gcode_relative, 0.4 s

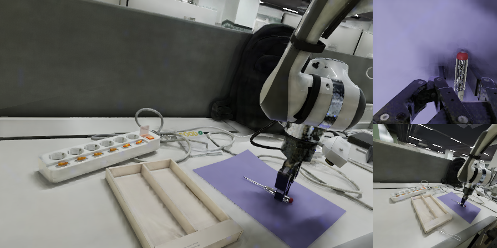R 415 -199 15, -1 -2 -100, -42 91 -1, 35. Camera 70 338 371, 80 -48 -35, -45 -88 18

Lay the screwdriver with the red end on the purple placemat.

G91 G1 X0.1 Y0.1 Z40.2 A-0.1 B-0.2 C-0.1 S79.8
